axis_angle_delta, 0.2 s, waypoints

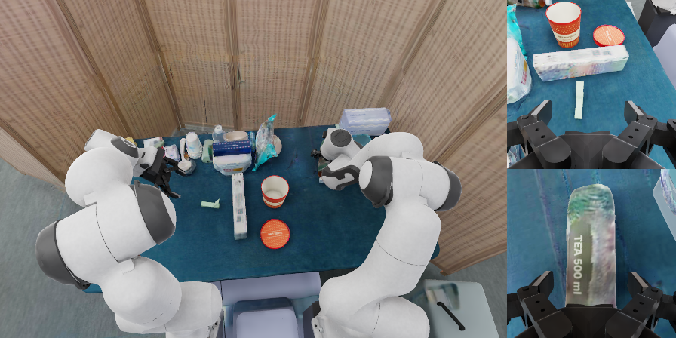R 662 -274 40, 37 -8 -93, -20 -98 0, 85. L 418 314 214, -5 -67 -74, -100 8 0, 85. Camera -97 38 1141, 54 1 -84, 2 -100 0

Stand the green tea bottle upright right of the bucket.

right position: 0.6 -0.1 -0.8; rotation: 0.17 -0.98 0.02 0.2; gripper: 4.5
left position: 0.0 0.0 0.1; rotation: -0.99 -0.08 0.10 0.1
